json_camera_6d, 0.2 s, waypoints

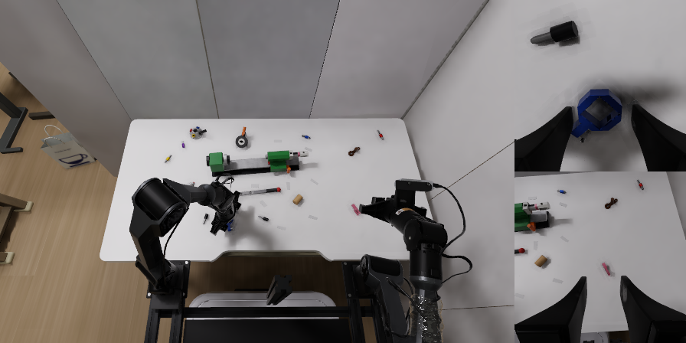R 346 83 809, 1 -21 98, 100 5 0, 34. L -105 169 1032, 1 46 89, 48 -78 40, 60. Camera 1012, 0 -46 -89
{"right": {"position": [0.346, 0.083, 0.809], "rotation": [0.048, -0.976, -0.210, 0.999, 0.049, 0.002], "gripper": 0.034}, "left": {"position": [-0.105, 0.169, 1.032], "rotation": [-0.876, -0.425, 0.227, 0.482, -0.782, 0.396], "gripper": 0.060}}

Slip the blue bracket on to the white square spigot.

{"right": {"position": [0.346, 0.083, 0.809], "rotation": [0.048, -0.977, -0.209, 0.999, 0.048, 0.002], "gripper": 0.036}, "left": {"position": [-0.109, 0.172, 1.032], "rotation": [-0.871, -0.437, 0.225, 0.491, -0.774, 0.399], "gripper": 0.058}}
